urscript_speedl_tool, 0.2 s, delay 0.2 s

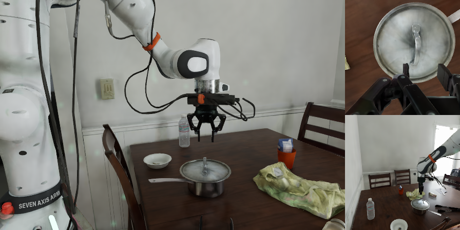R 111 270 785, -2 100 0, -99 -2 15, 42. Camera 476, -1 22 98, 100 4 0

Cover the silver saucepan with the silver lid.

speedl(in_tool([-0.001, 0.000, 0.004, 0.00, 0.01, 0.00]), a=5)
rq_move(127)
